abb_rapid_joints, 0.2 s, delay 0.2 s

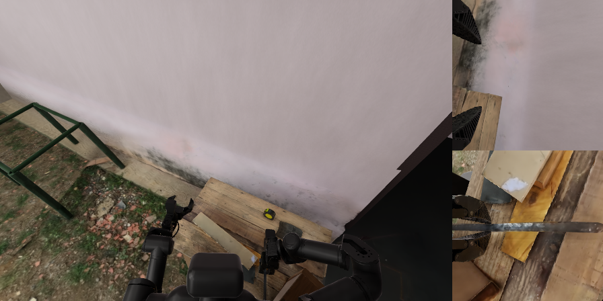R joints -110 -68 139 -131 -156 20 -60, 228 -238 54, -13 1 -99, -7 -100 0, 14. L joints -2 10 2 -119 8 42 -5, 594 237 154, 95 -11 -28, -12 -99 -1, 95. Camera -63 -33 1232, 70 2 -71, 5 -100 2
T_ROB_R: MoveAbsJ [-109.6,-67.6,139.0,-131.1,-156.3,20.3,-60.0], vmax, fine, tool0;
T_ROB_R: g_MoveTo 14.0;
T_ROB_L: MoveAbsJ [-1.6,9.6,1.8,-119.3,8.4,42.0,-4.7], vmax, fine, tool0;
T_ROB_L: g_MoveTo 94.6;

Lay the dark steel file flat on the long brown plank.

T_ROB_R: MoveAbsJ [-111.9,-65.0,136.5,-126.8,-161.2,24.6,-60.3], vmax, fine, tool0;
T_ROB_R: g_MoveTo 0.0;
